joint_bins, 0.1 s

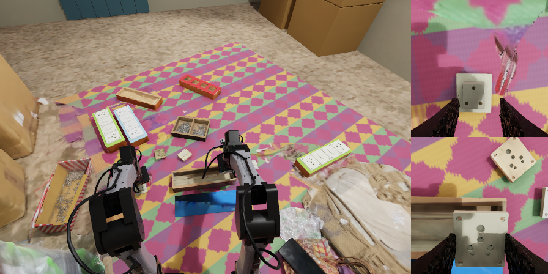R joints 5 108 81 -41 -1 -5, 437 -108 100, 38 5 -92, 17 -98 2, 51. L joints 20 102 67 -34 -2 -8, 367 286 67, 32 15 -94, 46 -89 1, 44. Camera -59 -20 881, 65 1 -76, 3 -100 0

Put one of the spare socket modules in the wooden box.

128 132 128 128 128 128 127 129 131 128 128 128 128 138
